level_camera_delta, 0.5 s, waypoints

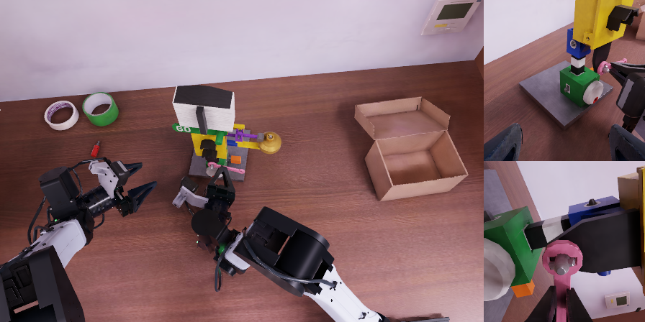R -65 824 406, 12 2 99, 28 -96 -1, 9. L -241 771 370, 74 23 63, 65 0 -76, 58. Camera 919, -2 88 47, 100 2 0

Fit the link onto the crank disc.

R491512499507500562491 L500500500500500500501
